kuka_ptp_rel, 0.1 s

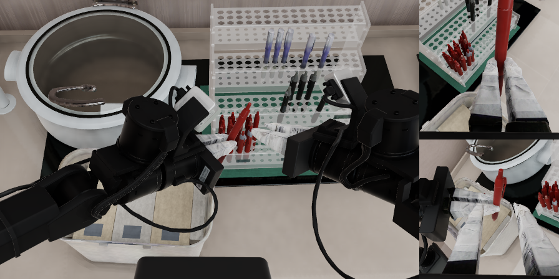R joints 33 84 -82 15 15 19, 330 -89 333, 59 72 -37, 55 -69 -46, 34. L joints -49 103 -91 10 0 2, 340 -35 281, 56 -69 -45, -77 -64 4, 8. Camera -1 -4 854, 52 -1 -86, 0 -100 2

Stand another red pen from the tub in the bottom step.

R: GRIP(32.7)
L: PTP_REL {A1 0.25, A2 -0.05, A3 0.18, A4 -0.10, A5 -0.53, A6 0.17}
L: GRIP(0.0)
